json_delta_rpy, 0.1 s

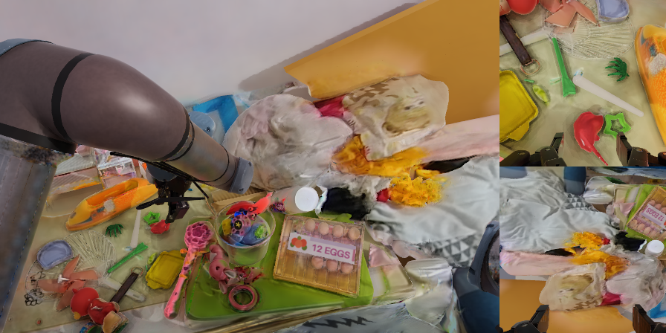R 374 -477 636, 50 -1 -87, -2 100 -2, 88. L 618 245 83, 4 38 -93, 94 29 16, 60. Camera -198 194 964, 72 -16 -67, -22 -97 0

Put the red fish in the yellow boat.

{"left": {"position": {"x": 0.3, "y": 4.1, "z": -11.2}}}
